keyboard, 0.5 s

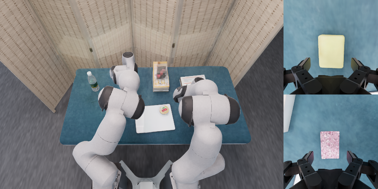R 334 1171 609, 0 100 0, 43 0 -90, 72. L -106 1155 815, -1 100 0, 100 1 -5, 85. Camera 1240, -1 85 52, 100 1 0

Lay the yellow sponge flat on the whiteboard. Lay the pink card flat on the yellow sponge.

R> d2 f42 w1 L> a1 f56 w1
